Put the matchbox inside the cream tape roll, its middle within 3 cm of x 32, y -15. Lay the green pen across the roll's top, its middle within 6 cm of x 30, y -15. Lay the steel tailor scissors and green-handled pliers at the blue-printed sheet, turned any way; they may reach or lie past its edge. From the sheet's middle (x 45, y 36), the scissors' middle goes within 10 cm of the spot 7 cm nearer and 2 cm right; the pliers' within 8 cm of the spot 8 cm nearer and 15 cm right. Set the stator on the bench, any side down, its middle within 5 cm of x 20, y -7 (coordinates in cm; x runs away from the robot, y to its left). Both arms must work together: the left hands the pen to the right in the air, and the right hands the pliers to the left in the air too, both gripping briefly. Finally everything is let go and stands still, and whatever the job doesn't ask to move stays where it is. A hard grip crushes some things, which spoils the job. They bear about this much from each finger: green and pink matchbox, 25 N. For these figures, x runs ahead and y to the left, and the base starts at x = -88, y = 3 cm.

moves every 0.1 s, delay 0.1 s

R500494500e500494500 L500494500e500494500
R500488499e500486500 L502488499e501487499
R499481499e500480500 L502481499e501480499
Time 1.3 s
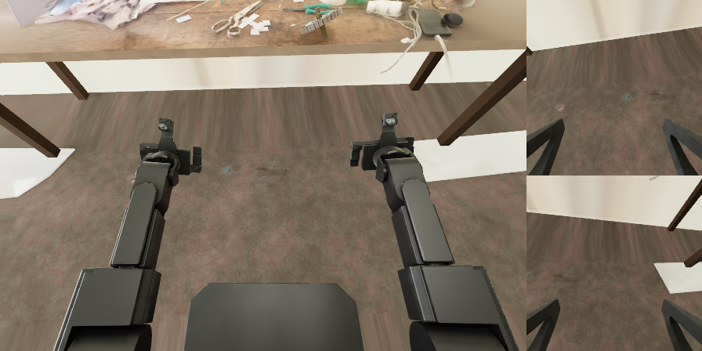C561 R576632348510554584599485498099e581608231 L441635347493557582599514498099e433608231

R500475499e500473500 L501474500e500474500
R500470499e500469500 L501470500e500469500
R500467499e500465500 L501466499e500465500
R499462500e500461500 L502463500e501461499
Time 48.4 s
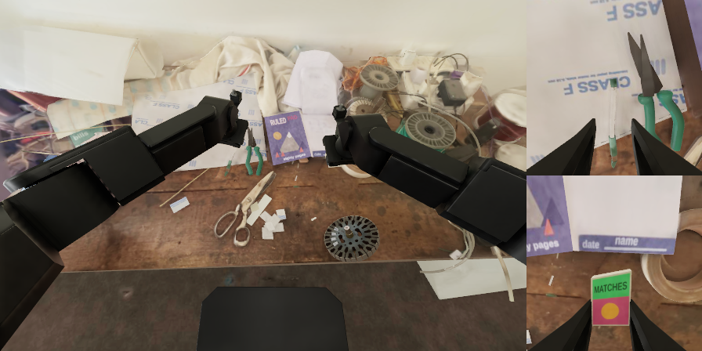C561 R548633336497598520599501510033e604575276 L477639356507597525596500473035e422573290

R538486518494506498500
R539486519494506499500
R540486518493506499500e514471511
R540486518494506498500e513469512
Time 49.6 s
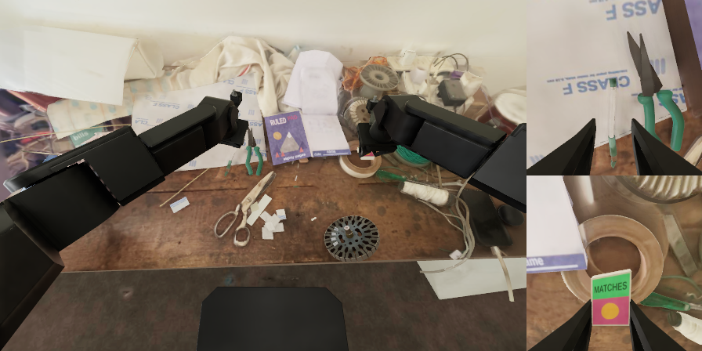C561 R570636342501600504600499500033e610563280 L477639356507597525596500473035e422573290

R497503504
R497505503
R497505503
R497505501
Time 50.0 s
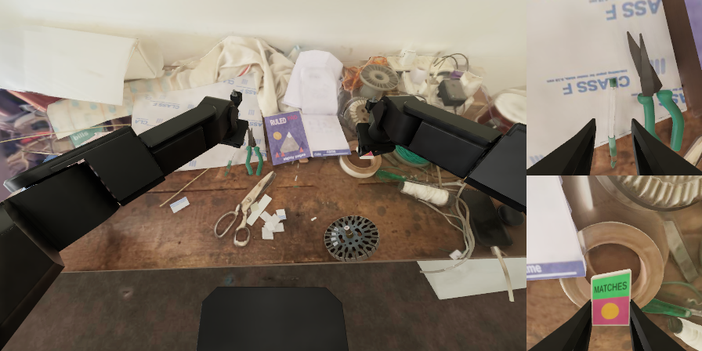C561 R570638343501600505600499500033e609564281 L477639356507597525596500473035e422573290

R497503500e498496504
R497501499e499496504
hold
R501494505
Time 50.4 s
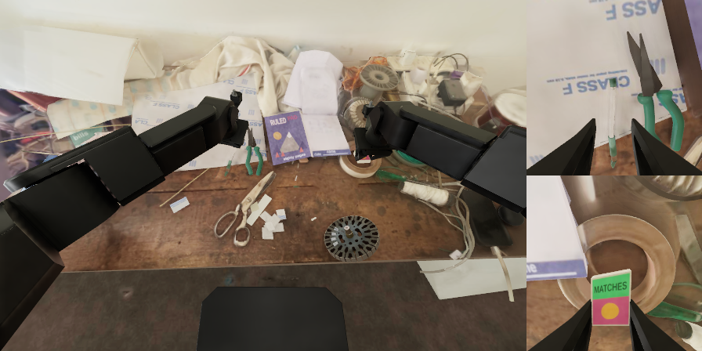C561 R569641342500600503600500500033e609564281 L477639356507597525596500473035e422573290

R501494505
R501495504
R501496503
R500498502
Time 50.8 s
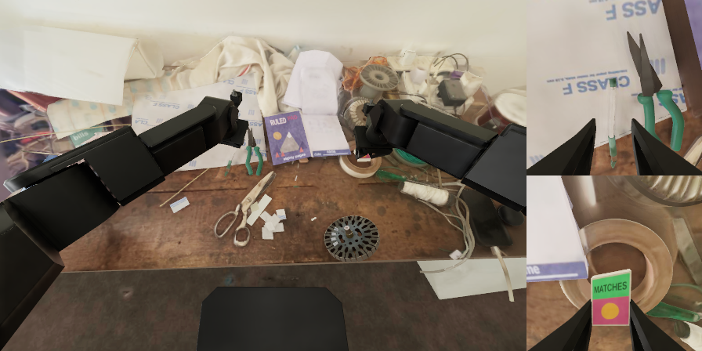C561 R569640343500600504600500500033e609564281 L477639356507597525596500473035e422573290

hold
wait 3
L501506500
R501500501 L501512501
R501501502 L501515500
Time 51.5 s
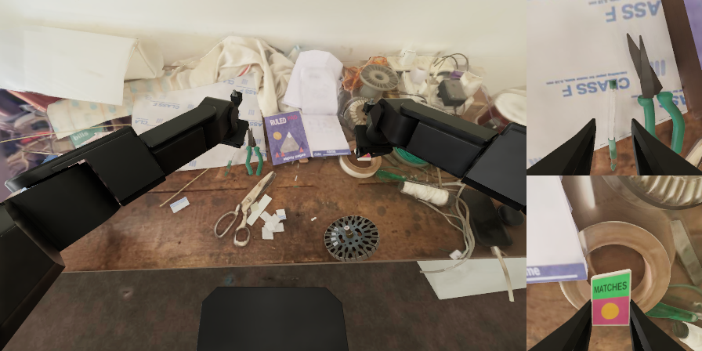C561 R570640343500600504600500500033e609563282 L477640356507596526596500472035e423573290

R501501502 L500514501
R499503501 L499511502
R497504501 L499510502
R496506500 L499509502
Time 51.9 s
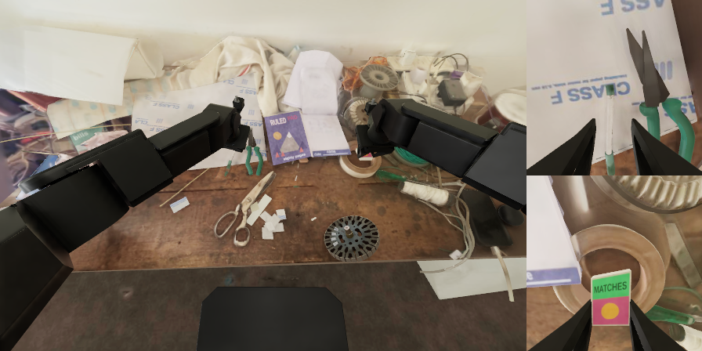C561 R571640344501600505600499499033e608563282 L478645357507597525596500472035e426574290

R496507499 L499508502
R496507497 L499505501
R497507496 L499504501
R496505496 L499502500
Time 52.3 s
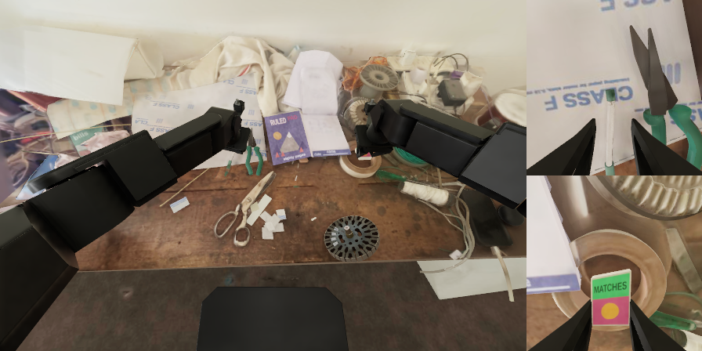C561 R571642345501600506600499499033e608564282 L478648357507597525596500472035e427575291

R496504496
R496503496 L501499500500500500495
R496504496 L500499500500500500495
R496504496 L500499500500500500492
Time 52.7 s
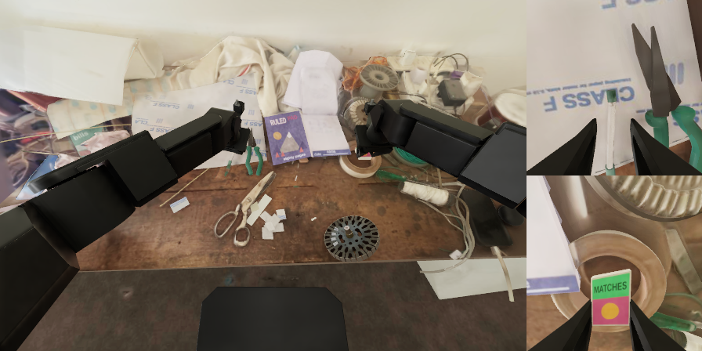C561 R571642345501600506600499499033e607564282 L478649357507597525596500472032e428575291

R496503496 L500499500500500500492
R498503496 L500499500500500500492
R500502497 L500499500500500500492
L500499500500500500492
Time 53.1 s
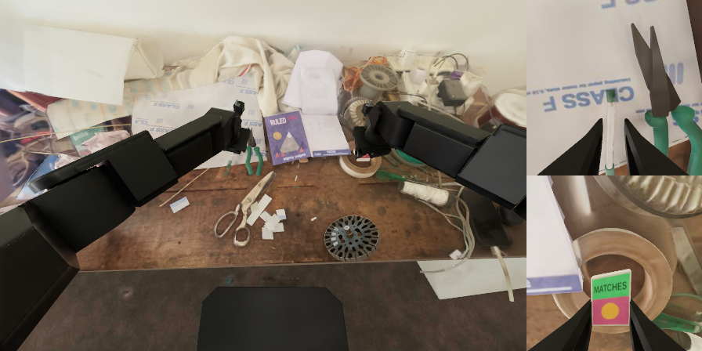C561 R570643344501600505600499500033e607564282 L478649357507597525596500472020e428575291

L500499500500500500492
L500499501500500500494
L500499500500500500495
L500499500500500500495
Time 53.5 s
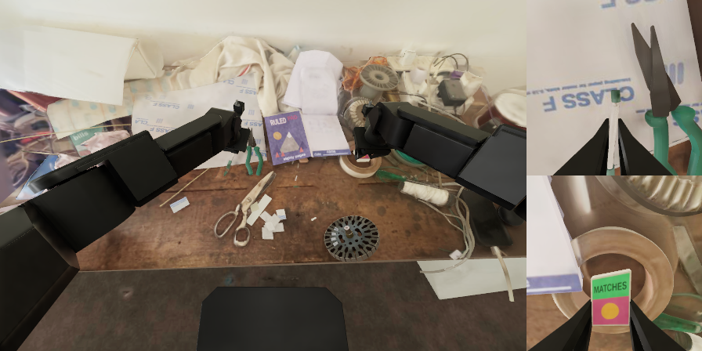C561 R570643344501600505600499500033e607565282 L478649357507597525596500473007e428575291

L501498500500500500495
L500498500500500500495
L501498500500500500495
L501498500500500500506
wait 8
L499489499
L499480497
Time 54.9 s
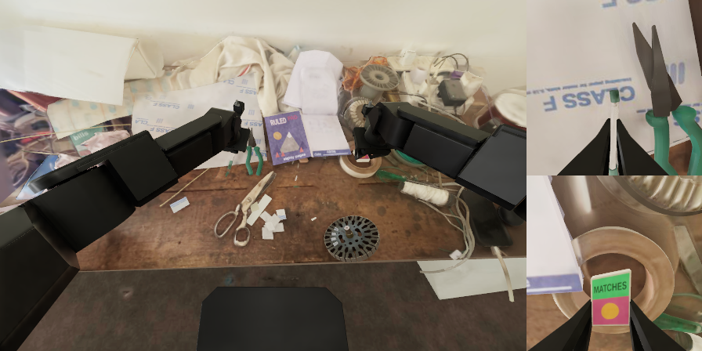C561 R570643344501600505600499500033e607565282 L478649357506597524596500473005e427575291

L499481499
L492483500
L489483501
L490481502
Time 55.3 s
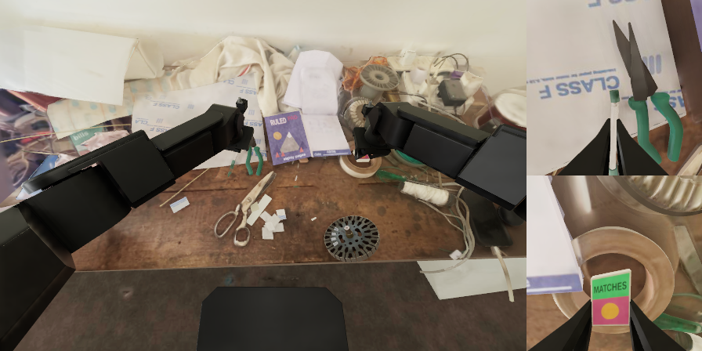C561 R570643344501600505600499500033e607565282 L480644354508597522596499472005e426575290

L492482504
L492484504
L491486504
L491487504
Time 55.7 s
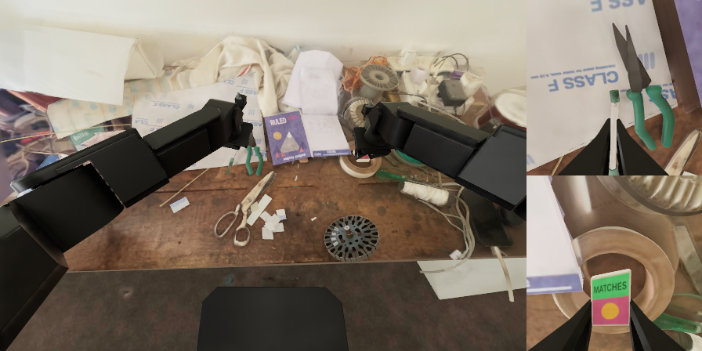C561 R570643344501600505600499500033e607565282 L480640353508597522596498472005e424574290

L491487504
L491487504e492498497
L490490505e493499497
L492493504
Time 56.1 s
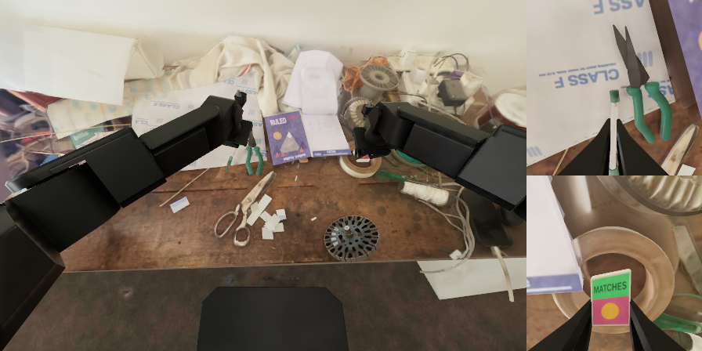C561 R570643344501600505600499500033e607565282 L480637353507597523596500471005e423573290

L491496503
L491496503
L491496504
L491497504
L492498503
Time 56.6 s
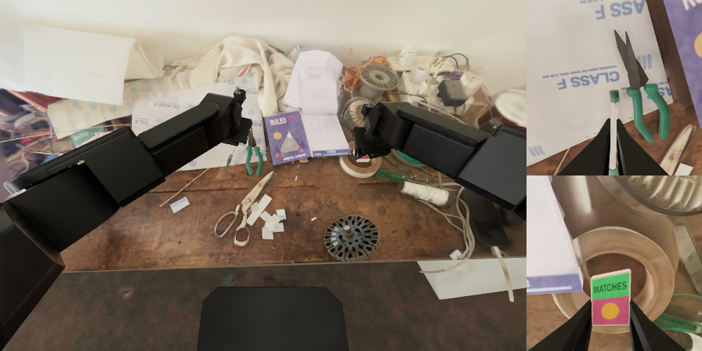C561 R570643344501600505600499500033e607565282 L479636354507597524596500472005e422573290

L495498501
L498499500
hold
hold
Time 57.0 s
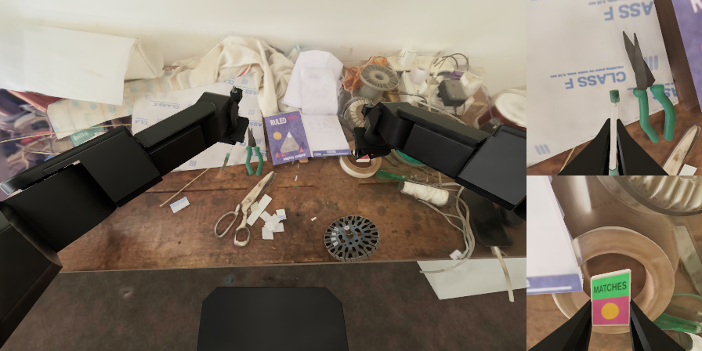C561 R570643344501600505600499500033e607565282 L478635354507597524596500473005e421573290

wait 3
R500502500 L500492500
R500505500 L501485500
R500507500 L504480502502500495500
R498507500 L508479504503500491500
R496506500 L508482504502500490500
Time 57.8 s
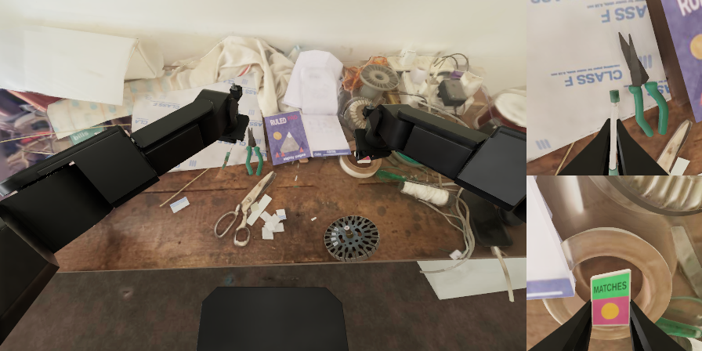C561 R571645344501600505600499500033e607565282 L479631354510596525596497473005e420573289

R496504500 L509487502501500490500
R497502500 L510491499500500490500
R497500500 L509492499501500491500
R496499500500500500514 L508492500501500491500
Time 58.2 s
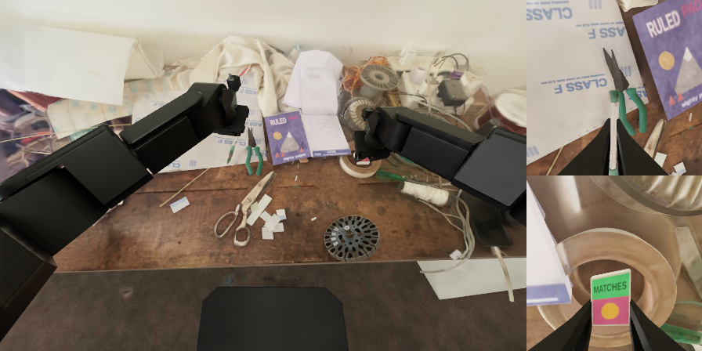C561 R572647344501600505600499500033e606566282 L482626355523593527595484472005e418573287

R496499500500500500509 L509491500501500490500
R495499501500499501505 L508491500501499490500
R496499501 L508492500500499491500
R498491500 L509492500501500491500
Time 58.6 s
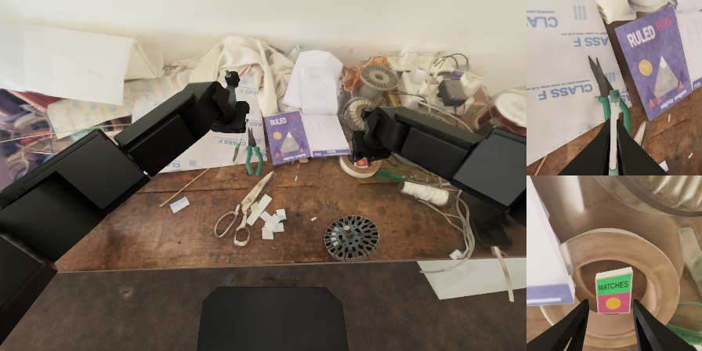C561 R571647344501600505600499500043e606566282 L486623355536589528592472472005e417575285

R501483500 L509491501501500490500
R499469502 L509492499500500491500
R498459504502499502500 L507493500500500493500
R502454509504499502500 L508493500501500493500
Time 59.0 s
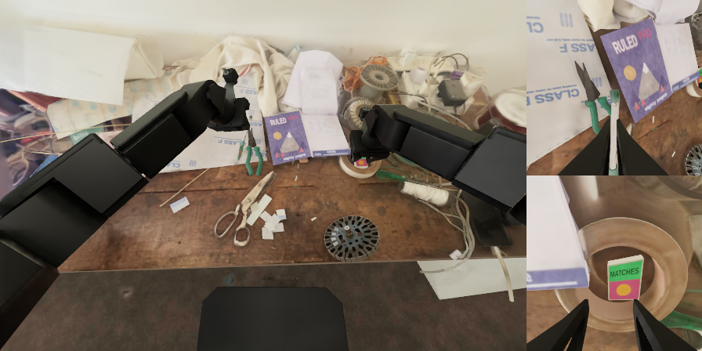C561 R568642342500600502600500500043e607565282 L489621355546584529588462472005e416577283

R491457507507500508500 L509492500501500492500
R479461505509499515500 L511492499500500490500
R474468501510498518500 L511491500501500490500
R477478496509499517500 L512491500501500490500
